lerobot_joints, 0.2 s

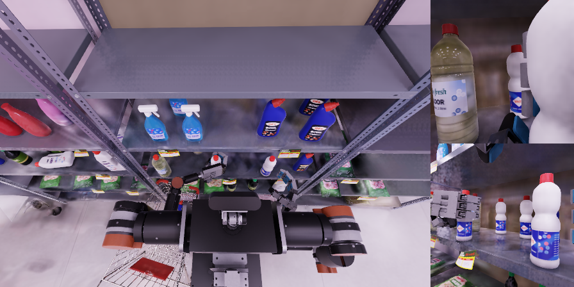R joints 87 -83 0 97 -95 -117 -2, 248 -258 157, 54 84 6, -73 43 53, 122, tips -102 -40 148, -150 -183 137, -123 -203 134, -94 -219 133. L joints -85 -99 -75 106 -66 -60 -20, 450 89 101, 96 26 -6, 26 -86 44, 4, tips -98 77 128, -81 86 112, -54 98 107, -30 115 103. Camera -104 43 1227, 50 3 -86, 1 -100 -2
{"right_j1.pos": 87.0, "right_j2.pos": -83.1, "right_j3.pos": -0.3, "right_j4.pos": 97.2, "right_j5.pos": -94.8, "right_j6.pos": -117.3, "right_j7.pos": -2.0, "right_grip.pos": 86, "right_thumb_x.pos": -102.2, "right_thumb_y.pos": -40.0, "right_thumb_z.pos": 147.9, "right_index_x.pos": -150.3, "right_index_y.pos": -182.9, "right_index_z.pos": 137.3, "right_middle_x.pos": -123.2, "right_middle_y.pos": -202.9, "right_middle_z.pos": 134.3, "right_ring_x.pos": -93.6, "right_ring_y.pos": -219.2, "right_ring_z.pos": 132.5, "left_j1.pos": -85.2, "left_j2.pos": -98.9, "left_j3.pos": -75.1, "left_j4.pos": 106.2, "left_j5.pos": -66.2, "left_j6.pos": -59.9, "left_j7.pos": -19.7, "left_grip.pos": 3, "left_thumb_x.pos": -98.2, "left_thumb_y.pos": 76.7, "left_thumb_z.pos": 127.5, "left_index_x.pos": -80.9, "left_index_y.pos": 85.6, "left_index_z.pos": 112.1, "left_middle_x.pos": -54.0, "left_middle_y.pos": 98.0, "left_middle_z.pos": 106.7, "left_ring_x.pos": -30.1, "left_ring_y.pos": 115.4, "left_ring_z.pos": 103.3}

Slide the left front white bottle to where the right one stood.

{"right_j1.pos": 84.1, "right_j2.pos": -83.2, "right_j3.pos": 1.4, "right_j4.pos": 96.7, "right_j5.pos": -97.1, "right_j6.pos": -115.5, "right_j7.pos": -1.5, "right_grip.pos": 85, "right_thumb_x.pos": -102.2, "right_thumb_y.pos": -40.0, "right_thumb_z.pos": 147.9, "right_index_x.pos": -150.3, "right_index_y.pos": -182.9, "right_index_z.pos": 137.3, "right_middle_x.pos": -123.2, "right_middle_y.pos": -202.9, "right_middle_z.pos": 134.3, "right_ring_x.pos": -93.6, "right_ring_y.pos": -219.2, "right_ring_z.pos": 132.5, "left_j1.pos": -86.4, "left_j2.pos": -96.7, "left_j3.pos": -73.1, "left_j4.pos": 106.1, "left_j5.pos": -66.7, "left_j6.pos": -57.5, "left_j7.pos": -21.3, "left_grip.pos": 0, "left_thumb_x.pos": -96.8, "left_thumb_y.pos": 78.3, "left_thumb_z.pos": 126.0, "left_index_x.pos": -80.2, "left_index_y.pos": 84.5, "left_index_z.pos": 110.7, "left_middle_x.pos": -53.4, "left_middle_y.pos": 96.9, "left_middle_z.pos": 105.0, "left_ring_x.pos": -29.6, "left_ring_y.pos": 114.3, "left_ring_z.pos": 101.8}
